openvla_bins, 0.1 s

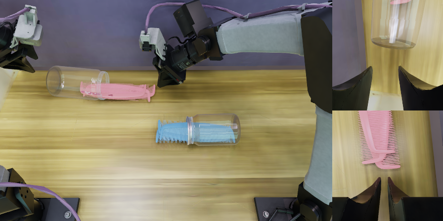R -18 -83 664, -75 30 60, 10 -83 55, 10. L -358 -129 612, 51 30 80, 1 93 -36, 39. Camera 572, 0 -53 -85

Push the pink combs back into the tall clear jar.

127 129 128 128 128 128 26 128 127 128 129 127 128 116
